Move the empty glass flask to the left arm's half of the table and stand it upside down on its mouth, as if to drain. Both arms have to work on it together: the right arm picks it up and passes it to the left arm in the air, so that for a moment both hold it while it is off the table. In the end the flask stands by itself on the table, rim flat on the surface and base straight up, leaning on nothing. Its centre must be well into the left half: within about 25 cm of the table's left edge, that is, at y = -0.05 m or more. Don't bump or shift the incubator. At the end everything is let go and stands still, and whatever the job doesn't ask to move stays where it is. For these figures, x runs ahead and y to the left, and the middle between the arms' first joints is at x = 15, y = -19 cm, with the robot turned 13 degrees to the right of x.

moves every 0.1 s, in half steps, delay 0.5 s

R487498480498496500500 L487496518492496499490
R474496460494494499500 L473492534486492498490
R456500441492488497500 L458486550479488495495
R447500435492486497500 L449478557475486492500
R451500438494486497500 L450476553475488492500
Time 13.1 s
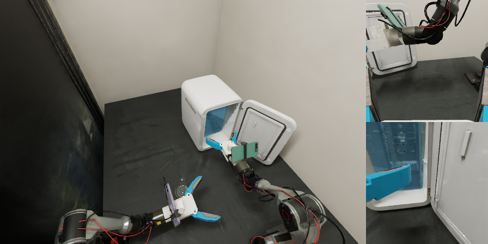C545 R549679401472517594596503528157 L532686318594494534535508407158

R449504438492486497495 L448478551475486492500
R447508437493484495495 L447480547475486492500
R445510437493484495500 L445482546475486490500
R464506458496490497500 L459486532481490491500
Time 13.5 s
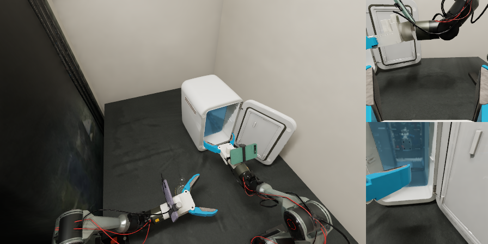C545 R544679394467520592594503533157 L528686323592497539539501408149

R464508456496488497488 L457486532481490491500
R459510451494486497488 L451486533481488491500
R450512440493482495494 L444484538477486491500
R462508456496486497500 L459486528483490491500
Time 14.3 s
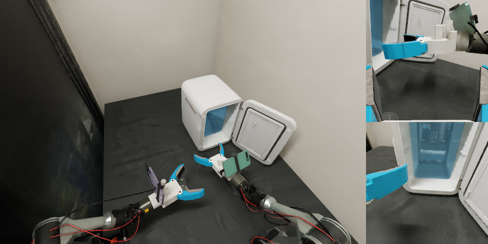C545 R525683374451530582586502550141 L511682338584501554553475419149

R465510452497486495488 L456490522483490489500
R460512441497482495488 L448490523481488489500
R453516432495480493494 L440490525480486487500
R469510453497486495500 L457490518485490490500
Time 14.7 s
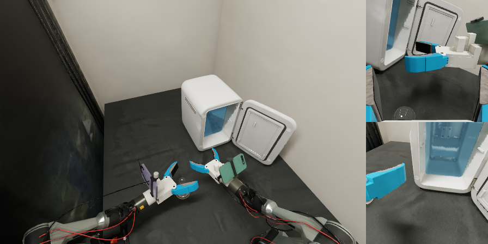C545 R519685367446532578583502556130 L505681343580503559557466425149

R469510451497486495488 L457492514485490490500
R471510449496486497488 L454492513485488490500
R470512445497484495494 L452492513486488488500
R475510454497486495500 L458492512487490490500
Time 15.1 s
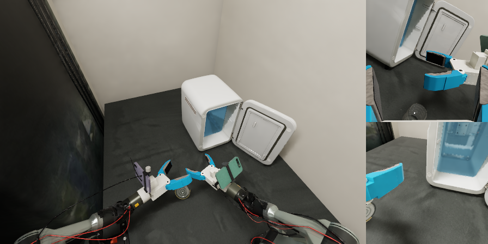C545 R511688356439537570575501566118 L495680348575505566560454435149

R480508461499488496495 L473494508491492493500
R485506467498490498495 L488494502495496495500
R488504472498492498500 L494494501
R489502476498494500500 L496492499
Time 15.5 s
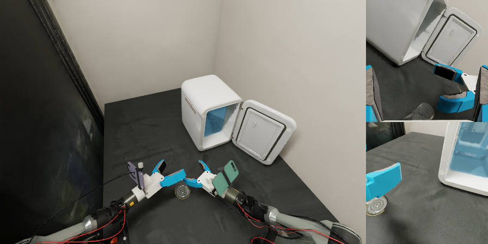C545 R506690349434539564570501571107 L489680350572507569562448441149

R491500478500494500500 L496490497
R493500481500494500500 L498490498
R494500483 L498492498
R492500483500496500500 L498496500
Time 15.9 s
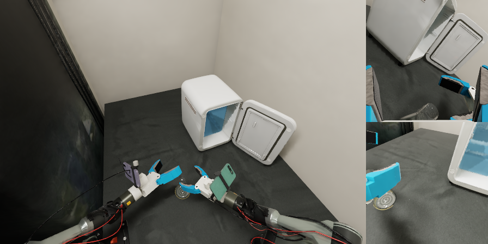C545 R503692342431542559565501576102 L485680352569509572563443447149

R492498485
R497496491
R501496496
R502496498
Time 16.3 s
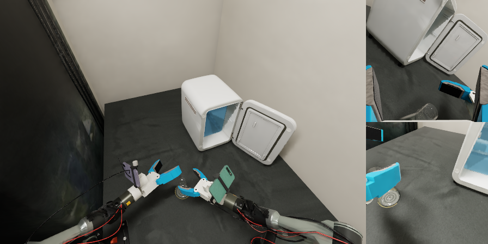C545 R501693339429543556562501578102 L485679352569508572563443447149

R502496500
R502496500
R502496500
R502496498
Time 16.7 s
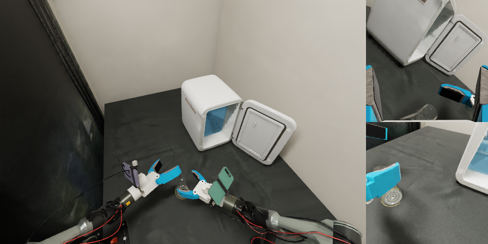C545 R500694337429544555561501579102 L485679351569508572562443447149

hold
hold
hold
hold
R489526508500498498500
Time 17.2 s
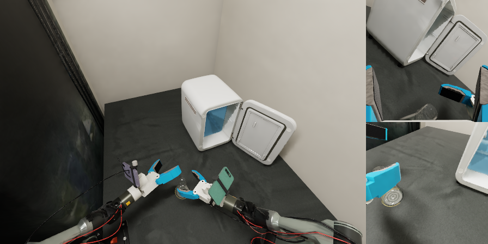C545 R500693337429543555561501579102 L485679351569508572562443447149

R480550515
R480544513
R480538515500500502495
R479532517500500502495
R477530519
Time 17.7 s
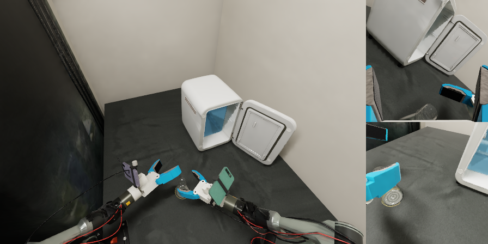C545 R500694337429543555561501579102 L485679351569508572562443447149

R484520514
R484512512501500504495
R482508513503500505495
R482508513
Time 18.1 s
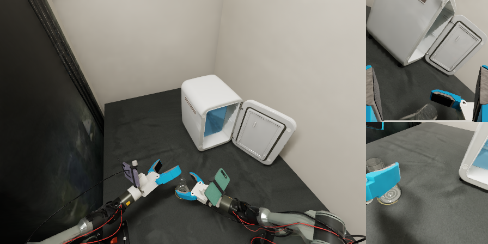C545 R497703339429545554561500579098 L485679351569508572562443447149

R484508512
R484502510
R482500510501498504495
R482498511501498504495
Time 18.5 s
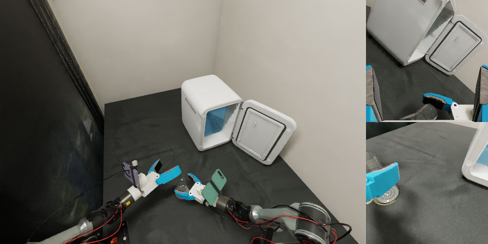C545 R495707340429546554561500579094 L485679351569508572562443447149

R482498511
R484494510501500504488
R487490508501500504494
R489488506501500504488
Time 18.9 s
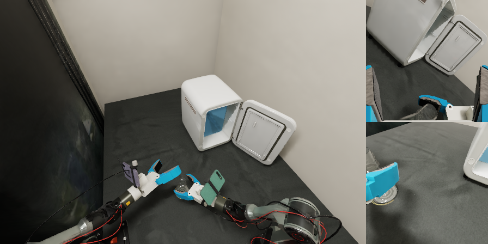C545 R494710341430546554561500579091 L485679351569508572562443447149

R491490507501500504488
R491492505501500504488
R491490505501500504488
R493490505501500504488
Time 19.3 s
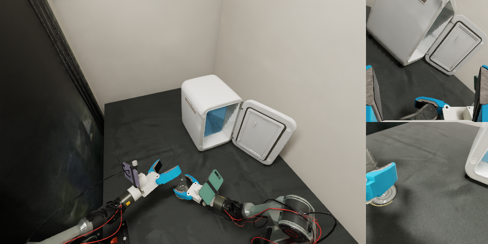C545 R493712342430546554561500580081 L485679351569508572562443447149

R495494503499500504488
R498498502500500502488
R500500500500500500488
R500500500500500500488
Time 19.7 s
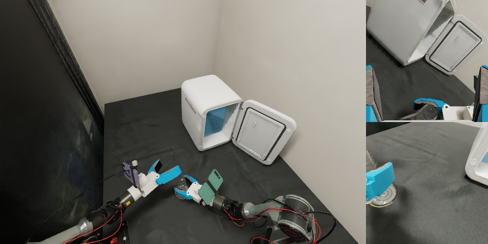C545 R493711342429546554561500580064 L485679351569508572562443447149

R500500500500500500488
R500500500500500500494
R500500500500500500494
R500500500500500500494
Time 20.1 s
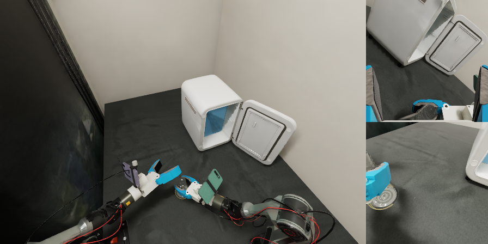C545 R492710343429544554561501579044 L485679351569508572562443447149

R500500500500500500504
hold
hold
R501470506504500499500
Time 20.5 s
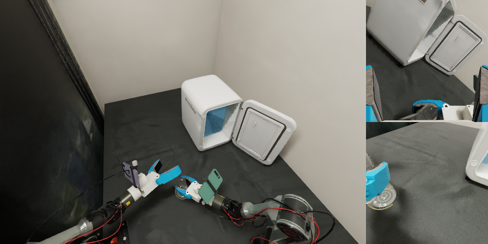C545 R492710343429544554561501579044 L485679351569508572562443447149

R501438510508500499500
R506416529522498499500
R505398547536498499500
R508410556547498499500
R508426556549498497500
R508444544542498500500
R504456529534498501500
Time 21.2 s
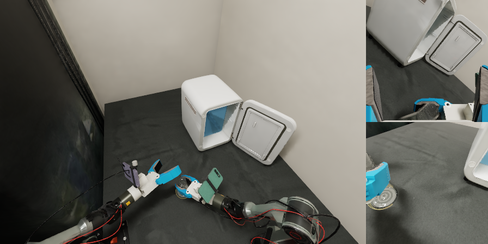C545 R493706344429545555561498579044 L485679351569508572562443447149

R501464518526498502500
R502472514524498502500
R504476515522498501500
R504478511520498501500
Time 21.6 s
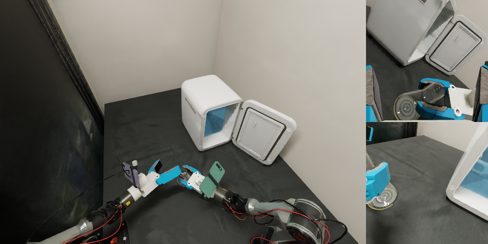C545 R494697352430535562560482578044 L485679351569508572562443447149

R503480507549490471500
R502480500580484439500
R500482498602480416500
R498486498609478407500
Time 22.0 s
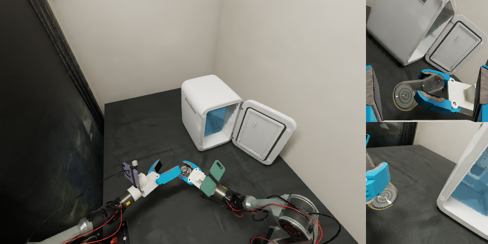C545 R494694356429527565559472576044 L485679351569508572562443447148

R498482500613476406500
R498474502615476406500
R498472502615476406500
R496470501615476406500
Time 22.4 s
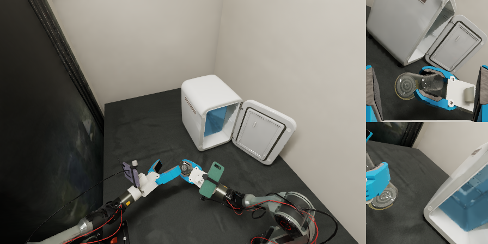C545 R495694357430523567540435564044 L485679351569508572562443447148

R496472499615476404500
R494474499615476404500
R494474497613476406500
R496472499613476406500
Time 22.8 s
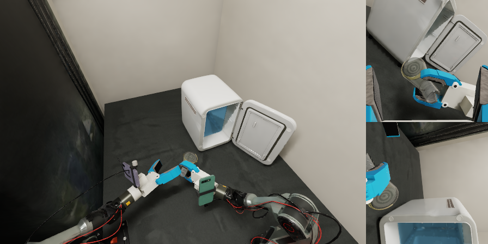C545 R495696357430521568493403523044 L485679351569508572562443447148

R496472501613476408500
R496472501613476408500
R496470501578484439500
R496472501543492470500
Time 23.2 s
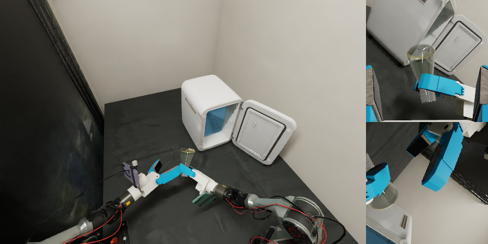C545 R496696357429518568440433455043 L485679351569508572562443447148

R496472501515500496500
R496472501508500503500
R496470501505500505500
R496470501505500505500
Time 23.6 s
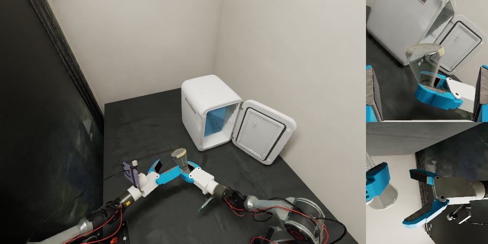C545 R496696358426517565434504425043 L485679351569508572562443447148

R496474501505500505500
R496484499
R500492500
R500494500
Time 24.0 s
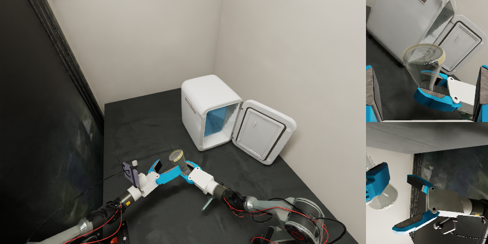C545 R496696357426517565435510424043 L485679351569508572562443447148

R500494500
hold
hold
hold
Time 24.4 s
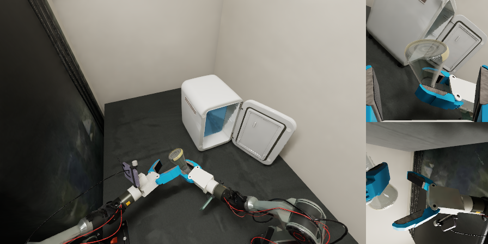C545 R496694358426515566435510425043 L485679351569508572562443447148

hold
hold
L518502517502500498500
L532504529
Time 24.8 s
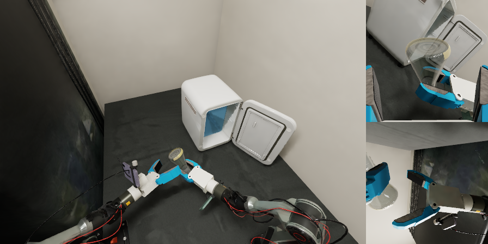C545 R496693358426514566435510425043 L485679351569508572562443447148

L539502536505502497500
L530494527
L527486522505500497494
L527486520505500497494
L525488524505500497488
L523490522504500499491
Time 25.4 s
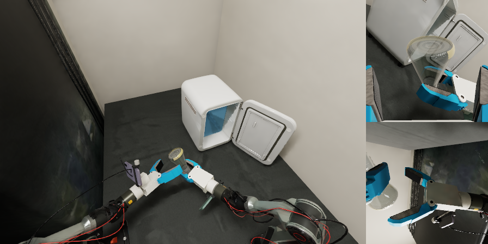C545 R496692358426514566435510425043 L487682355569509572562442448148

L522490517
L520490515504502499488
L520490515504502499494
L520490515502502498494
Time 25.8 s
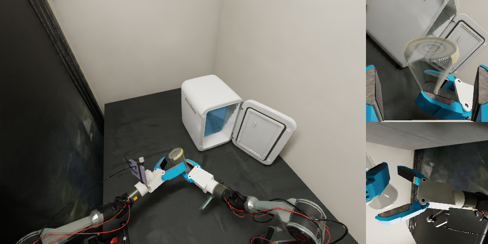C545 R496692358426514566435510425043 L491681358569507572562442447139

L518490513
L513490510502500498488
L509494505502500498488
L507494505502500498488
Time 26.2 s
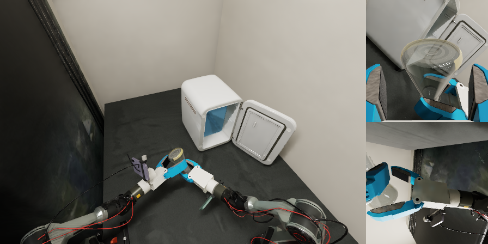C545 R496692358426514566435510425043 L493682360569507572562442446126

L507492505504500501488
L507492505504500501488
L505492505502500500488
L504494503502500498488
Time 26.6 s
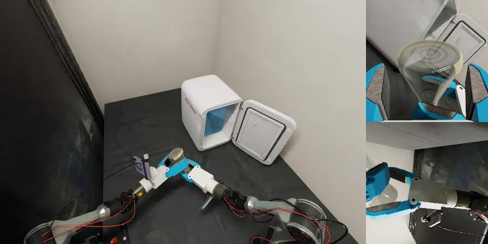C545 R496692358426514566435510425043 L494681361569507572561442446116

L502496500500500498488
L502500498500500500488
L500502498500500500488
L500502500500500500488
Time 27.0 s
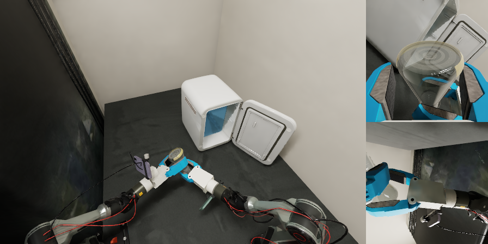C545 R496693358426514566435510425043 L495681362569506572562442446098

L500502500500500500494
L500502500500500500494
L500502500500500500494
L500502500500500500504
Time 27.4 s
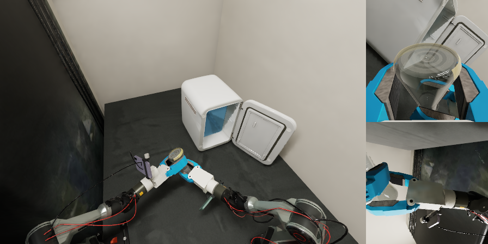C545 R496693358426514566435510425043 L495680362569505572561442446083

hold
hold
R500500500500500500540
R500500500500500500540
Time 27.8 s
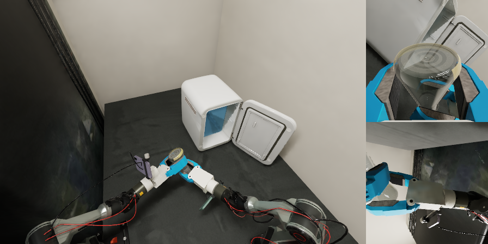C545 R496693358426514566435510425043 L495680362569505572561442446083

R500504500498500500540
R500512500496500497538 L498492500
R500512500496500497525 L498490500
R500512498496500497509 L498492500
R500512500 L498492500
R500510500 L498492500
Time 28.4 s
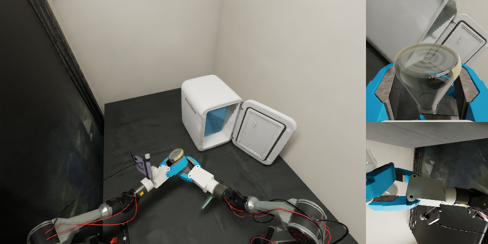C545 R496691358426512566435510425089 L496682362569506572561442446083

R500506500 L498492500
R514500486 L476494511
R528496472 L452494521
R537496467 L433496530500498502500
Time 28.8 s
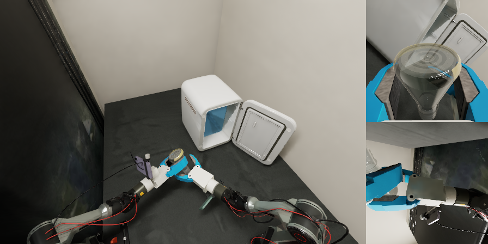C545 R496691358426513566435510425113 L496682362569506572561442446083

R537502467 L427496531501496504500
R535506469 L427498531501496504500
R532506472 L425502531503492509500
R528506476 L422506533502490510500
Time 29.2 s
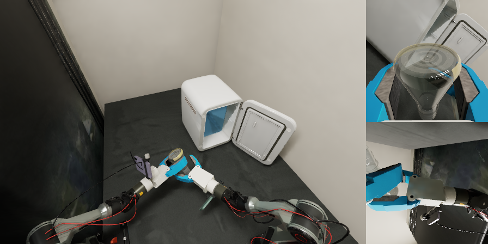C545 R497690357426513566435510425113 L492682363569506572562443446083

R526504478 L422504533504488515500
R518506485 L446502524502490510500
R514508490 L444504524502488512500
R509508495 L434506533504484515500
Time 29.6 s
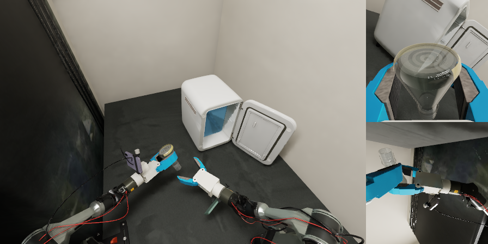C545 R502689352426513566435509425113 L479682370566508575566445448083

R507508497 L421508539505480519500
R507508497 L436506533504482515500
R505508497 L434508533506482517500
R505506497 L428508536507480521500
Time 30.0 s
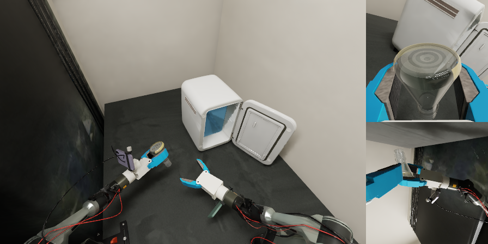C545 R505689349426512566435509425113 L468683374561511579572451451083

R502504498 L419508540507478523500
L436506533504482517500
L434508535504480517500
L428512538505476519500
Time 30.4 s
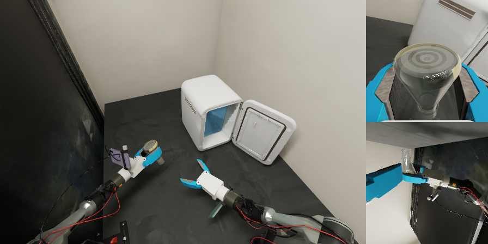C545 R505689349426513566435509425113 L459685379553514583579457456083

L425514539507476521500
L419526542506472525500
L415538544504470527500
L430540534502474525500
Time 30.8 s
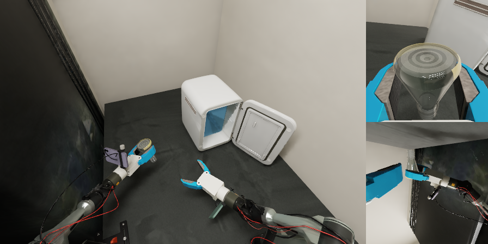C545 R506690349426513566435510425113 L447687384543517589588468463083

L431550530500474524500
L437554529502476525500
L450542525503480523500
L459540520504486515500
